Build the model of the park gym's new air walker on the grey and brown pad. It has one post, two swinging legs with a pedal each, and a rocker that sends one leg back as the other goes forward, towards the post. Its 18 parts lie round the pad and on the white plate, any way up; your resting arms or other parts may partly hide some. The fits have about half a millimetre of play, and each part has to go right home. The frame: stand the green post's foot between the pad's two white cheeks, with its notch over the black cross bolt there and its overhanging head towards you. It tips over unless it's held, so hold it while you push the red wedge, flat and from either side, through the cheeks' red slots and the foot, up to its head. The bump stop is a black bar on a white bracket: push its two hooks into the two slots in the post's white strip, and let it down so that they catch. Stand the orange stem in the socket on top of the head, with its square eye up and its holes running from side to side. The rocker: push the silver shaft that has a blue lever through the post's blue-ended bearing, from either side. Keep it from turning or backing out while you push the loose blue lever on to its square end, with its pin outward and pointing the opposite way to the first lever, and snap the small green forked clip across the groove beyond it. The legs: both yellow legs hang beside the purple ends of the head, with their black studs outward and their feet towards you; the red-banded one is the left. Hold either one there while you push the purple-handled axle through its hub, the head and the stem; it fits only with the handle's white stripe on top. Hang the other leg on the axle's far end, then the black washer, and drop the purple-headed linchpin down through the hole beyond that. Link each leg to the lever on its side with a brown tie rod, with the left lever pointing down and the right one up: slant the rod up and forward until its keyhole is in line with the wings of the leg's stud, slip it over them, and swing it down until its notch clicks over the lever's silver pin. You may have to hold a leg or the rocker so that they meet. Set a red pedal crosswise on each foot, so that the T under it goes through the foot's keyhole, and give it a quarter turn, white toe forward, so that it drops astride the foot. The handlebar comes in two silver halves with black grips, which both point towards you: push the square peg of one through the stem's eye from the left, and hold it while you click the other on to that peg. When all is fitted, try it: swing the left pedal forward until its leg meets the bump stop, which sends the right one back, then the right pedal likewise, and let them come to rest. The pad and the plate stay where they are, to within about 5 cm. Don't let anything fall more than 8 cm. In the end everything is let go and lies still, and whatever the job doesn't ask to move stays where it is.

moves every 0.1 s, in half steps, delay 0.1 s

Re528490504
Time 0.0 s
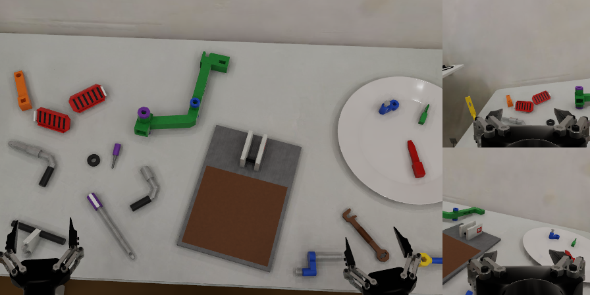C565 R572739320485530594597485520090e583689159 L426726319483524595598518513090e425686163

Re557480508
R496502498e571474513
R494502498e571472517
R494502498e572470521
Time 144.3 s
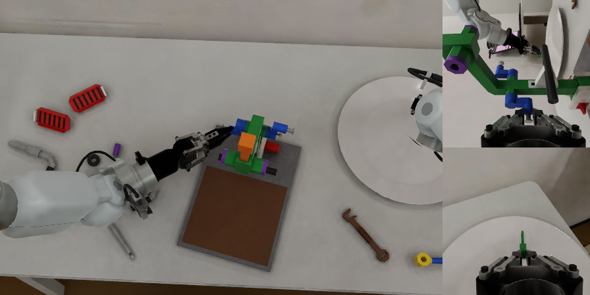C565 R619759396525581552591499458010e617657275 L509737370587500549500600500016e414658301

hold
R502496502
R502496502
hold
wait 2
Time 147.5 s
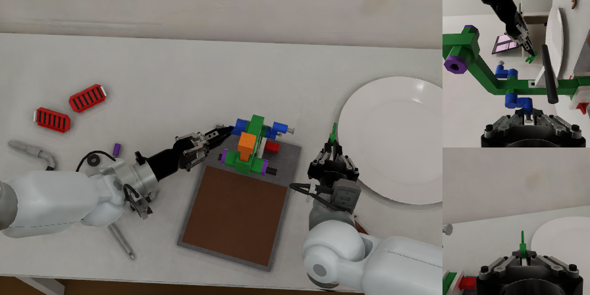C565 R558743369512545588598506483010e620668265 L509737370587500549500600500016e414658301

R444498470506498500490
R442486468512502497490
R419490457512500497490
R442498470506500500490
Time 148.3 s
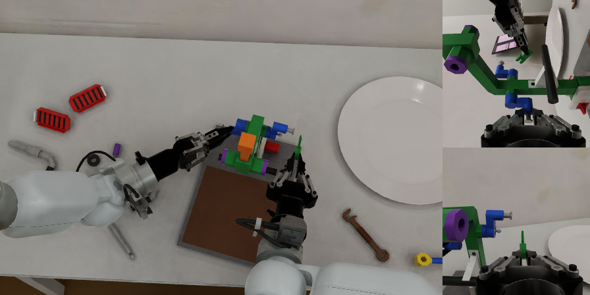C565 R540738359517533593598504480010e607680269 L509737370587500549500600500016e414658301

R465500482504502500490
R477502489e484540473
R479506491500500500490e484546463
R487512491500504500490
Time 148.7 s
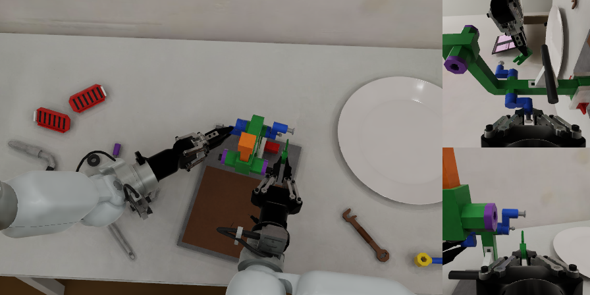C565 R534737357519530594598503479011e602687268 L509737370587500549500600500016e414658301

R481512491500504498490
R480506493502504498490e472538476
R478504495e472544464
R481514491498504500490
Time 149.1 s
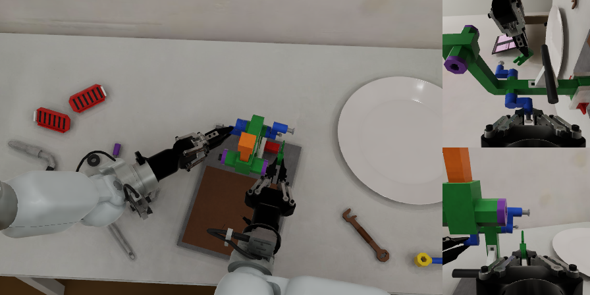C565 R532738356522528593597502477011e598693264 L509737370587500549500600500016e414658301

R487510493
R490502497e489520479
R496502498e496516476
R498506496
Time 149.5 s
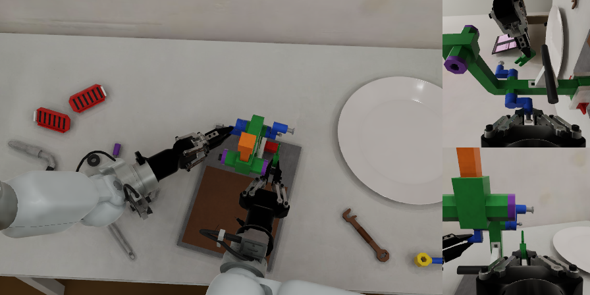C565 R530739356524528593597501475011e595697260 L509737370587500549500600500016e414658301

R496504496
R496502498
hold
hold
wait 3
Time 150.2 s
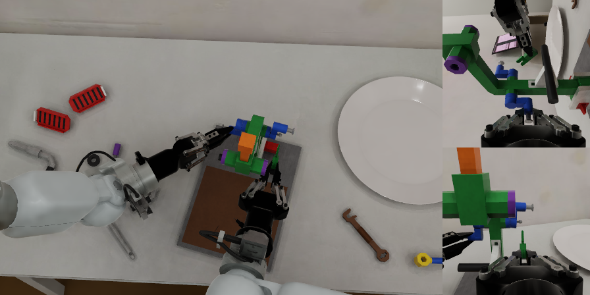C565 R530739355523529593597501475011e595698259 L509737370587500549500600500016e414658301

hold
R498498504504500502490
R498498506
R498498506504498500490e496522468
R496496506504498500490e493528458
R504502504
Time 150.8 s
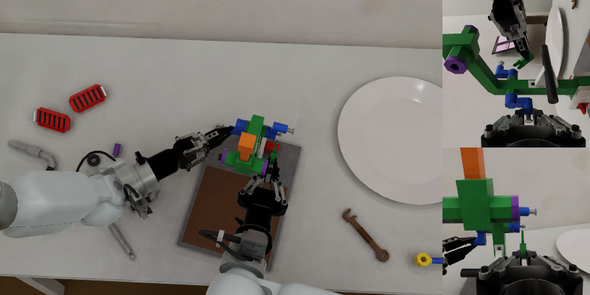C565 R529738357522525594597503477011e594700256 L509737370587500549500600500016e414658301

R505496508
R501490512e492516476
R495486512e486522469
R498494506
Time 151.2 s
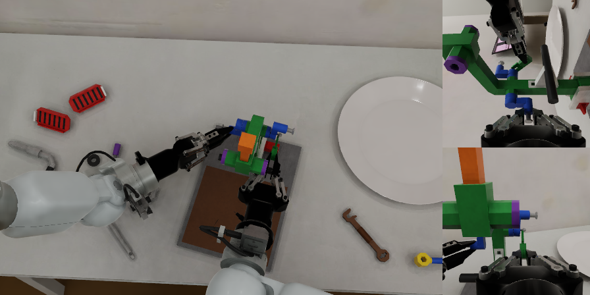C565 R529736359522525594597502477011e593703252 L509737370587500549500600500016e414658301

R501492508
R503488510e493512480
R503486512e490516475
R502492506
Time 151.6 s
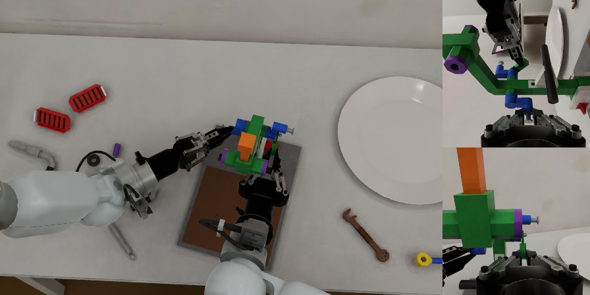C565 R529735361522525594597502476011e591705249 L509737370587500549500600500016e414658301

R502492506
R500494504
R500494504e495508486
R500494504e495508486
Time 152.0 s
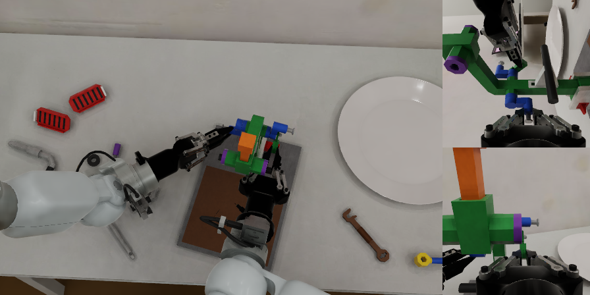C565 R530734361522526594597502476011e590706247 L509737370587500549500600500016e414658301

R500494502
R500494502
R500494502
R500494502
R500494502
R500496502
R500496502
R500496502
R502496502
R500496502
R500498502 L500500498500500500523
R500500500 L500500498500500500523
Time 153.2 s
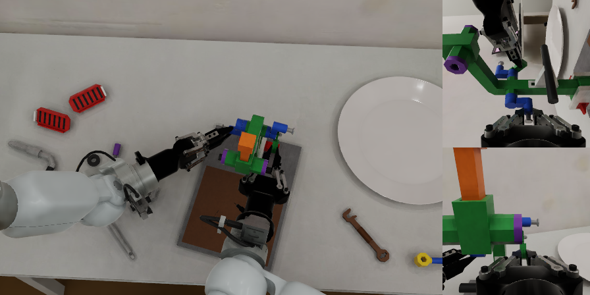C565 R529734361522526594597503476011e590707245 L510737370587500549500600500017e414658301

R500502498500500500523 L498500500500498500520
R500502498500500500523e495508486 L496496506500498500506
R500504496498500500519e495508486 L496496506
R497520490496500500506 L496496506
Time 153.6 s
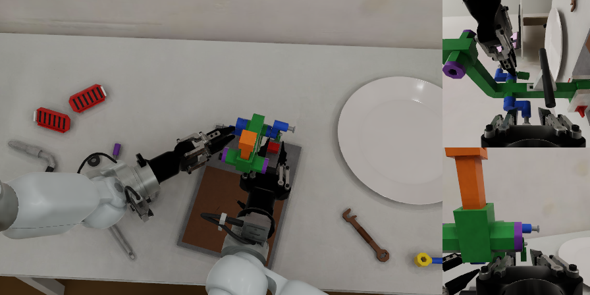C565 R530731363522524594597503476029e589707245 L510738369587500549500600499037e414658301

R495518490 L496498506
R495520490 L496498504
R497516492 L496500504
R498510496 L496500504
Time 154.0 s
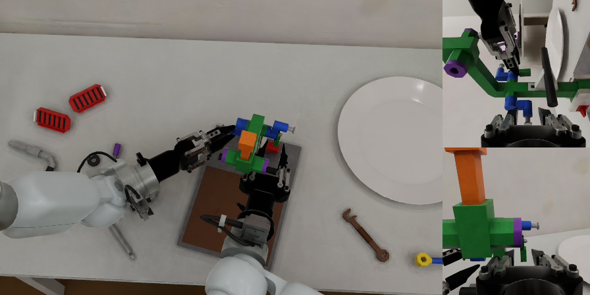C565 R530733362522525594597503476032e589708244 L510737369587500549500600499037e414658301

R500504498 L496502502
L496502502
L496502502
L488502497
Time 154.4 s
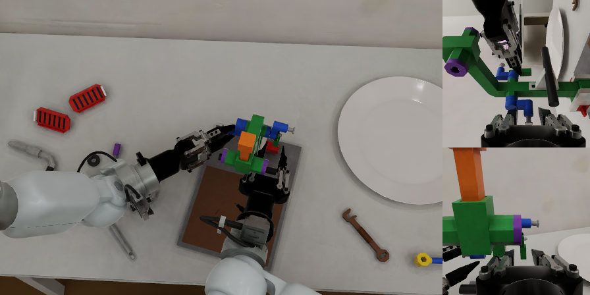C565 R529734361522525594597503476032e589708244 L510737369587500549500600499038e413658300

L479502489
R495502482 L469502480
R492504464e489518457 L464500476
R489506449498498500500e492520440 L466500478
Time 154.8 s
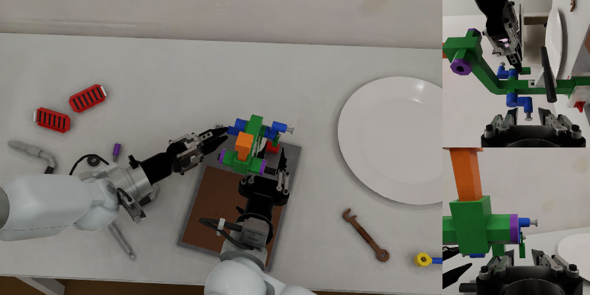C565 R529734359522525594597502476032e589708242 L505737367587500549500600499038e411657299

R490510441496496504500 L475500482
R509500455498484504500 L489500489
R532492472498470504500e605454453 L496500494
R555486476496466502500e635426453
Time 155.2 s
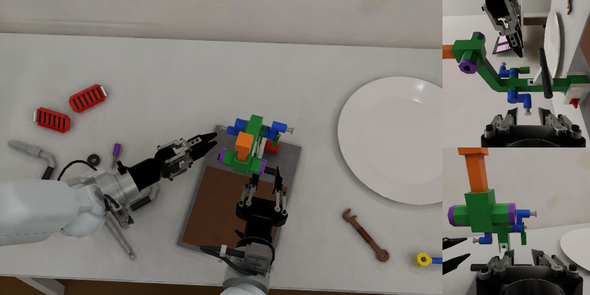C565 R527734350512527595599505486032e595707233 L501737365587500549500600499038e408656298

R564482474496466502500
R562478474498464502500
R566476472498464500500
R566476470496464498500
